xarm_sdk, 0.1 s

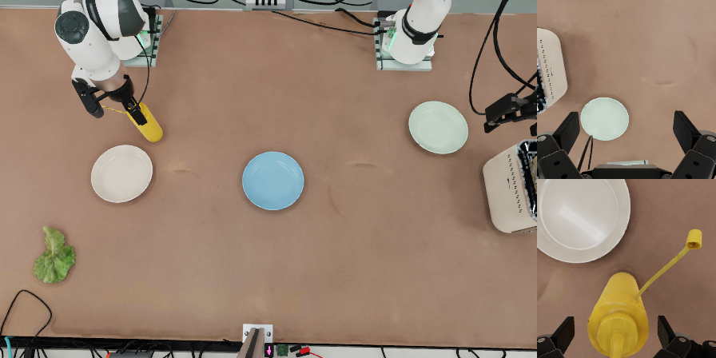R 355 -380 156, 1 1 -100, -83 -56 -1, 88. L 552 498 455, 1 -2 -100, -6 -100 2, 88. Camera 861 29 1058, -32 -1 -95, -2 100 0
right.set_servo_cartesian([354.6, -379.9, 156.4, -179.6, 0.1, -55.9])
right.set_gripper_position(845)
left.set_servo_cartesian([551.9, 497.9, 455.1, 178.9, -0.4, -3.6])
left.set_gripper_position(850)

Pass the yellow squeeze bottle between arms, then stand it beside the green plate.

right.set_servo_cartesian([352.6, -380.9, 155.5, -180.0, 0.1, -55.9])
